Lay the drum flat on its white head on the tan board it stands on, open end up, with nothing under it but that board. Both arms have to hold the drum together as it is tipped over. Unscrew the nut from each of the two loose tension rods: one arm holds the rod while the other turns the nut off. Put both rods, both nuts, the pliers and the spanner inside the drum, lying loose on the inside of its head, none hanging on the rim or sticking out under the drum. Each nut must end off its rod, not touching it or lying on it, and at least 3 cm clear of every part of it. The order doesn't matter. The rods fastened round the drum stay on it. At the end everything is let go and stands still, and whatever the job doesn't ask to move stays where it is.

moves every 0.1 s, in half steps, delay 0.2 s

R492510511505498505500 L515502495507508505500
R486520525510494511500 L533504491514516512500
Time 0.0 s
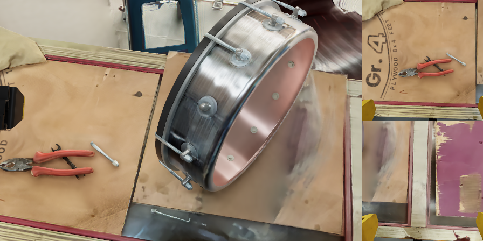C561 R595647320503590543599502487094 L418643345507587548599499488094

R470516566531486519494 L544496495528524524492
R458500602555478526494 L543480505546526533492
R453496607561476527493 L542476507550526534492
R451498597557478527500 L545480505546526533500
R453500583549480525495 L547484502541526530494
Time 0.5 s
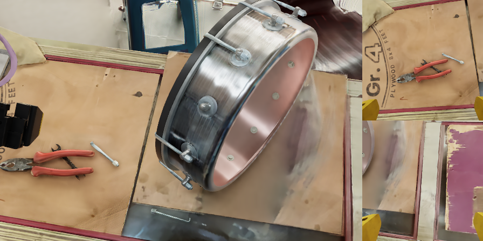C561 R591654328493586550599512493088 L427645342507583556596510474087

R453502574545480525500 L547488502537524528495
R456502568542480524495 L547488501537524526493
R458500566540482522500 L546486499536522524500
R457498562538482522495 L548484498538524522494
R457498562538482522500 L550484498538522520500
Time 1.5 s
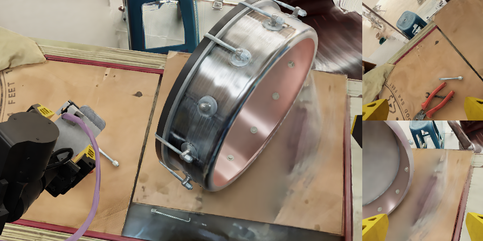C561 R579668349463557573591536518074 L453647334517559579567552447068

R465500548531484517495 L589470488549536516494
R465498546531482517495 L596474480550542518490
R465496546533482517500 L601478473550546520493
R465498544533484517500 L601482471551546524491
R464498542531484517500 L600484470551548526494
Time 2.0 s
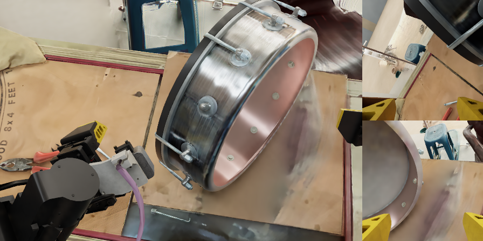C561 R574674357453543577586542529068 L472648328535544583540573445054

R464498540531484517495 L591496473550546532491
R466494540531484517495 L583504474547544537494
R465498536531484517495 L564506480540536534494
R465498534531484517500 L550508484533530531500
R465500532529484518500 L531500489523520519500
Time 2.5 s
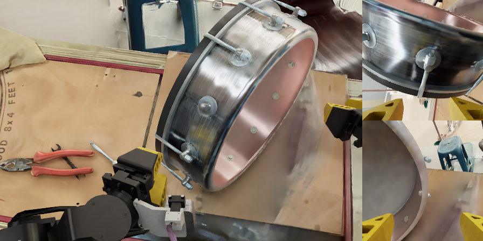C561 R570680364444528578579546540063 L490652321552534578504591458041

R465500532529484518500 L517492493513512508500
R464506530525484518495 L512488496508506499500
R466512530523486519495 L510488496505504495500
R471522531511488518495 L508490497503504495500
R473528533503490520500 L508492497503504495500
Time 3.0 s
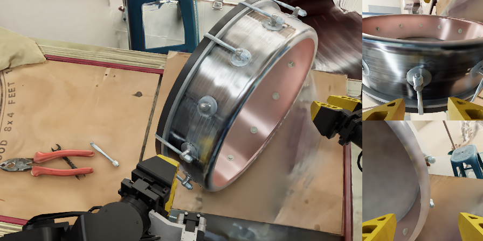C561 R565687370436514576570551550058 L494654320555533577488594468039

R482508525504492513500 L506494499
R486492514506494509500 L504496499
R489480508509494505500
R491478508509496503500
R491484508508496501500
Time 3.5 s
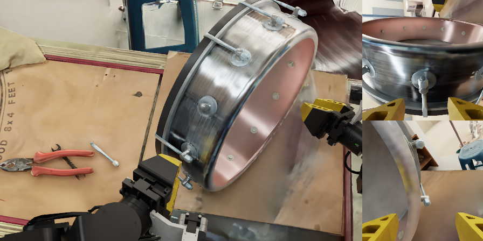C561 R562695374433509574564558551055 L495653320557531576490595470039

R491488506506496501500
R493492505
R494498503
hold
hold
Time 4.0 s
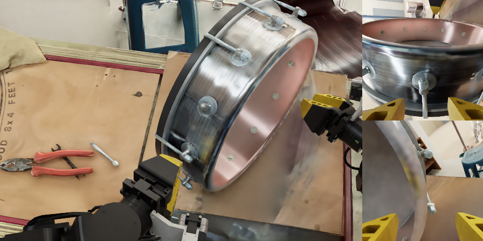C561 R561692375432505573562556554055 L495653319557531576490595470039

hold
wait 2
R486502512502496498500 L507500515499496504500
R471500523504494497500 L515502528497492507500
R473502521504494497500 L517502528497492507500
R475506520502494500493 L519500529497492507500
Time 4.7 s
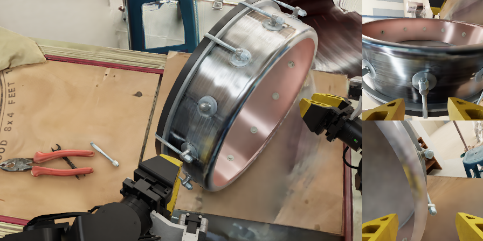C561 R560692376431505572562556555055 L495653320557531576489595470039

R483508519502496500493 L515498528497494505500
R483506521 L515498528497492505500
R484502515 L512498522499494504500
R488498512502498500494 L511498516499496504491
R492500513502498500494 L508496515498496502491
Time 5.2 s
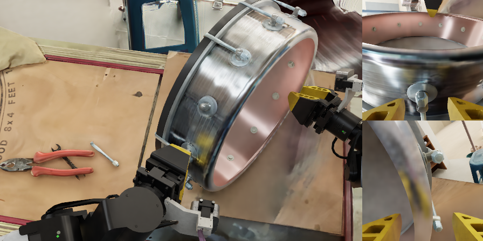C561 R554692380427503569559554560048 L498655325552535578486594467039

R492504515 L509494517498496502495
R490506514500498500500 L508494515
R488504512 L508496515498496502500
R493504509 L506494513
R499504504 L506494511
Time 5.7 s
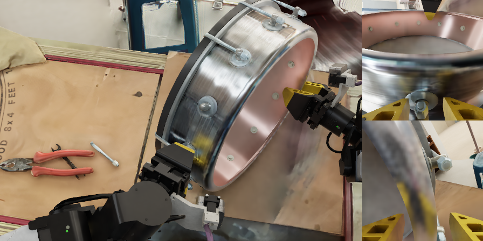C561 R552692382426502567558553563043 L500656327550536579485593467031

R503506504 L503492508
R503506504 L503492508
R503506504 L503492508
R502506502 L503492508
R502506502 L503496506
R502506502
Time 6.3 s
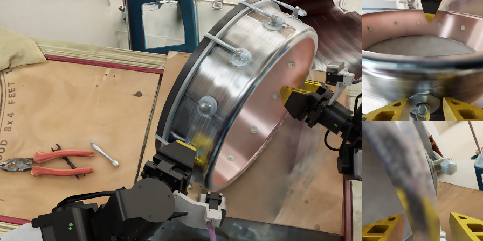C561 R551692383425501566557552563043 L500656328550537579485593466031

R502506502
hold
hold
hold
hold
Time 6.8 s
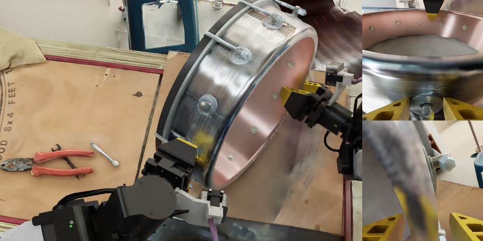C561 R551692383425502566557553563043 L500655328549537579485593466031

R500498500502500500471 L500502500500500502484
R500498500502500500471 L500502500500500502484
R502498500502500500485 L500502500500500500491
hold
hold
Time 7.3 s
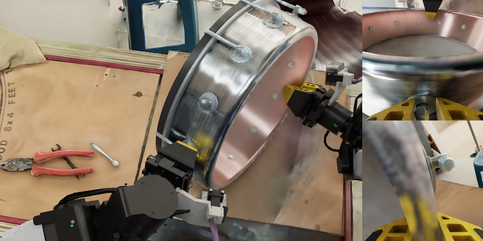C561 R551693383426502567557554562016 L500656328549537579484593466018

hold
R500498500504500497485 L500498500500500500483
R500498500504500497485
R500498500504500497485 L498504500500500502490
L498504500500500502490
L498504500500500502490
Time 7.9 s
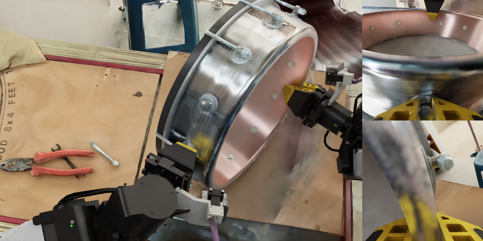C561 R551693383425502567557554562015 L501655328549537579485593466011

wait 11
R500490500 L500492500
R500482500500500500490 L500484500
R504472499500500498490 L498472502498500498490
R504460499497502496490 L499460504
R512450496493504493490 L494452511495504493490
R515440493492504489490 L490446516492506487491
R520432489490504485490 L487446520489506482491
R524426484492504485490 L487448518488508478491
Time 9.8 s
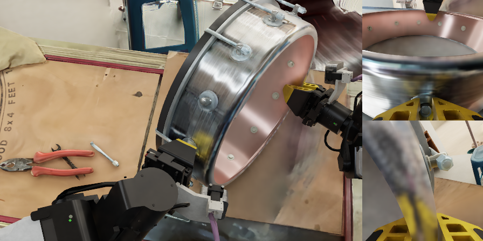C561 R551693384427508568560555558015 L500654329550540577485592463011

R525422482493504485490 L489450518488508476491
R528418483495504485490 L489450520488508474491
R528416483495504485490 L491452520486508474491
R528414485495504485490 L491454522485508472491
R528410485495504485490 L491456522483508470491
